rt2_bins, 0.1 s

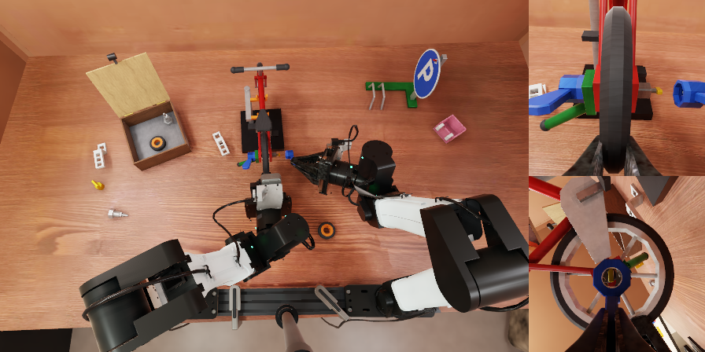R 316 -42 122, 37 91 -21, -49 0 -87, 7. L 281 30 110, 96 4 -27, 4 -100 0, 15. Camera 60 23 786, 32 2 -95, -1 -100 -2

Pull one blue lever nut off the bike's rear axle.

0 139 127 121 105 115 120 255 128 128 128 128 128 128 117
